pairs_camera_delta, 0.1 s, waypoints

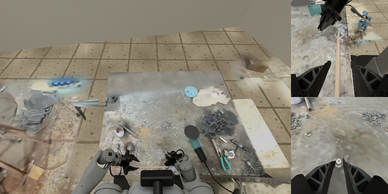R 165 435 1158, -36 -6 93, 87 -37 32, 20. L -49 461 1033, 74 41 53, 1 79 -62, 45. Camera 1216, 1 -62 -78

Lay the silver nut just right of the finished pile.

R: position x=-79 y=-45 z=+28 rotation rx=+1.3 ry=-6.2 rz=-7.5 grip=-12 | L: position x=+0 y=+0 z=+0 rotation rx=-0.1 ry=+0.0 rz=+0.2 grip=+1
